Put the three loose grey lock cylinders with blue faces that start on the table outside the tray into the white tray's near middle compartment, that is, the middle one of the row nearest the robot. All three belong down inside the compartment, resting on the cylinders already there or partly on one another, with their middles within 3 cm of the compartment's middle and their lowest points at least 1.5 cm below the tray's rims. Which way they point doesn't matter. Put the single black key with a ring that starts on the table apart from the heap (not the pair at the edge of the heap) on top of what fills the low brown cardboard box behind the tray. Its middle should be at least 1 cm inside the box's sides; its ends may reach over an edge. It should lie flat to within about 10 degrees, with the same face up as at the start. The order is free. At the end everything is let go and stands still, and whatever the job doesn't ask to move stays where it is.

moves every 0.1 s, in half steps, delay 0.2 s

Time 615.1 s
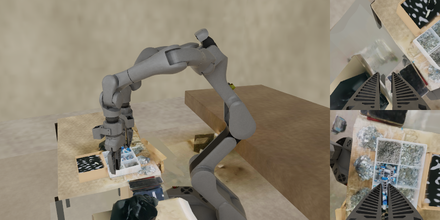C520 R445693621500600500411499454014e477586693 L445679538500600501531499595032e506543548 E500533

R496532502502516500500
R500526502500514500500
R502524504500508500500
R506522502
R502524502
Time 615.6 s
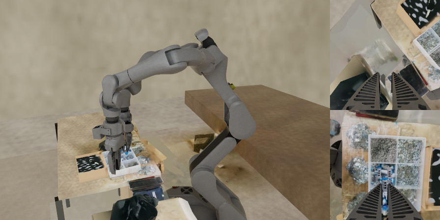C520 R444699621498600500408498462014e479591691 L445679538500600501531499595032e506543548 E500533

R502522500e508528498
R500520500e508528498
R506522506
R500516506
R498512504
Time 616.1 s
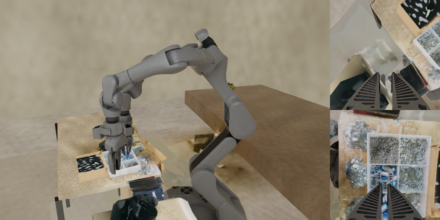C520 R445704620499600500407499462014e481596690 L445679538500600501531499595032e506543548 E500533

R498508502
R498506500
R498504502
R498504502
R498502502500500500514
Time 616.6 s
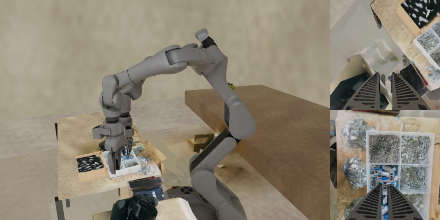C520 R445706621499600500407499463014e481597690 L445679538500600501531499595032e506543548 E500533

R498502502500500500506
hold
hold
hold
hold
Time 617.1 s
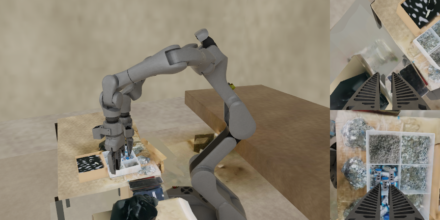C520 R445706621499600500407499463020e481597690 L445679538500600501531499595032e506543548 E500533

hold
R500492500
R500484500
R498474500e496494504
R498468500e494490504
R500474504
R500470502500502500513
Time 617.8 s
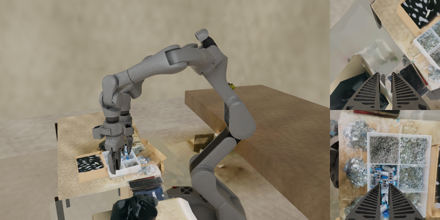C520 R445702621499600500407499462020e480596691 L445679538500600501531499595032e506543548 E500533

R500466500500502500513
R500466500500502500507
R502466500
R502478502
R502476500502502498514
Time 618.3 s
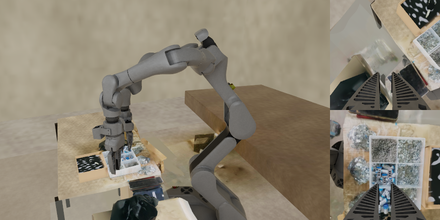C520 R444696621498600500407498463031e479593692 L445679538500600501531499595032e506543548 E500533

R502470500502502498514
R500466498500500500508
R502466498
R502478500
R502488500
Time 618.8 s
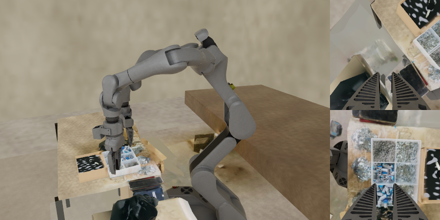C520 R444690621499600500407499462044e478589692 L445679538500600501531499595032e506543548 E500533

R504494500
R504496500
R504496500
R504496500
R504496500
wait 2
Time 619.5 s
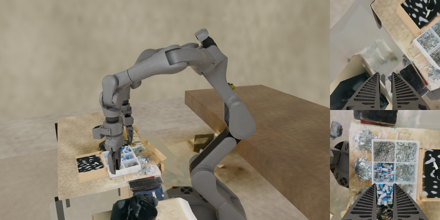C520 R444688621499600500407499463044e478587692 L445679538500600501531499595032e506543548 E500533

hold
hold
hold
hold
hold
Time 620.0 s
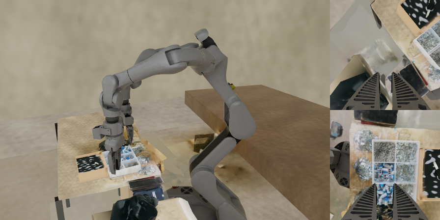C520 R445688621499600500407499463044e478587692 L445679538500600501531499595032e506543548 E500533

hold
hold
hold
hold
hold
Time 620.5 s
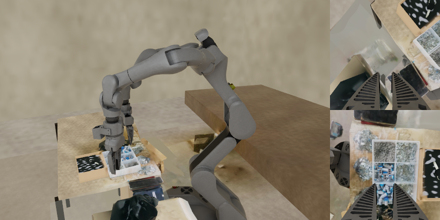C520 R445688621499600500407499463044e478587692 L445679538500600501531499595032e506543548 E500533

hold
hold
hold
hold
hold
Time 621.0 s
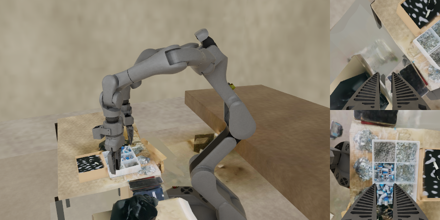C520 R445688621499600500407499463044e478587692 L445679538500600501531499595032e506543548 E500533

done
